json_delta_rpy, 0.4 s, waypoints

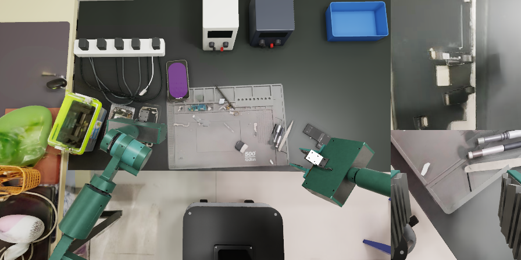R 429 -143 123, 22 33 -92, 82 -57 0, 44. L 541 318 38, 26 -6 -96, -16 -99 2, 80. Camera 421 140 814, 13 3 -99, 1 -100 -3

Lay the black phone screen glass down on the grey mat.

{"right": {"position": {"x": -0.5, "y": 0.2, "z": 0.2}, "rotation": {"roll": 0.1, "pitch": -0.2, "yaw": 0.8}}, "left": {"position": {"x": -12.3, "y": 21.8, "z": -3.2}, "rotation": {"roll": 0.4, "pitch": 1.5, "yaw": 1.5}}}
